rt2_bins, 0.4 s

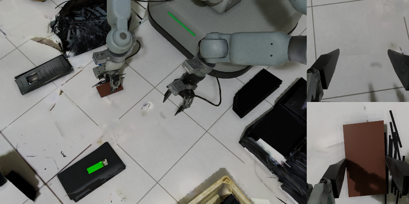R 386 -70 20, 20 -6 -98, -30 -95 0, 56. L 321 229 171, 53 -5 -85, -9 -100 1, 68. Camera 787 575 1288, -34 -32 -88, -73 68 4

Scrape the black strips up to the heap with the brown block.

0 114 90 127 128 127 111 115 128 128 128 128 128 128 83
